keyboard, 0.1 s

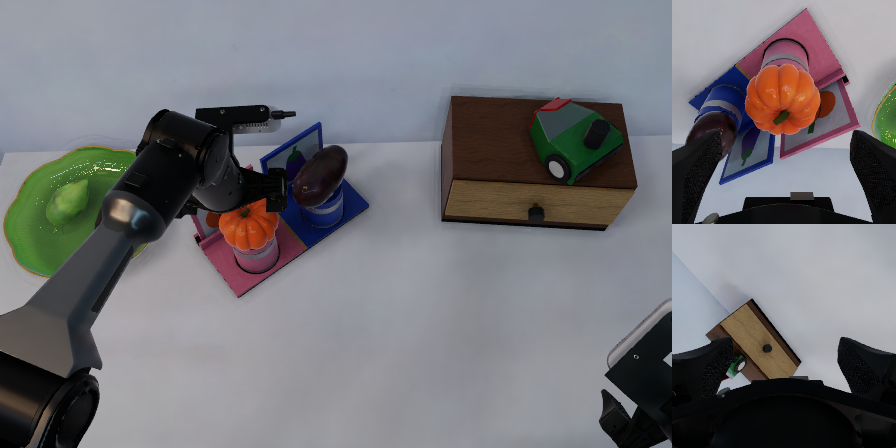R 323 660 193, 10 75 66, -63 56 -54, 96. L -145 669 413, 3 95 30, -100 3 -2, 99. Camera 855, -2 87 49, 100 2 0

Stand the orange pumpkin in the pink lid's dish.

L> a16 r2 s20 i1 q2 l1
